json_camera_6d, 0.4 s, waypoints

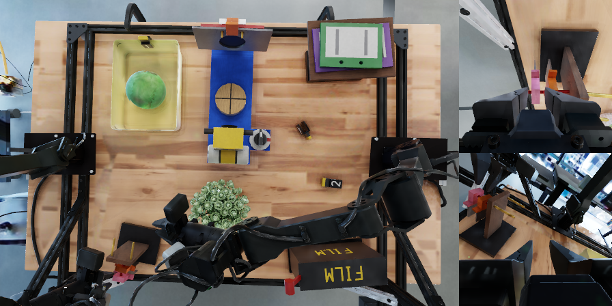R -160 169 565, -89 -7 44, -15 -89 -43, 20. L -297 310 606, 28 13 95, 19 -98 8, 19. Camera 737, -2 -3 -100
{"right": {"position": [-0.160, 0.169, 0.565], "rotation": [-0.423, 0.453, -0.785, -0.150, -0.889, -0.432], "gripper": 0.020}, "left": {"position": [-0.297, 0.310, 0.606], "rotation": [-0.942, -0.155, 0.298, 0.186, -0.980, 0.077], "gripper": 0.019}}

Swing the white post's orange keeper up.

{"right": {"position": [-0.155, 0.153, 0.560], "rotation": [-0.439, 0.428, -0.790, -0.129, -0.900, -0.416], "gripper": 0.019}, "left": {"position": [-0.299, 0.309, 0.600], "rotation": [-0.943, -0.148, 0.298, 0.178, -0.981, 0.074], "gripper": 0.018}}
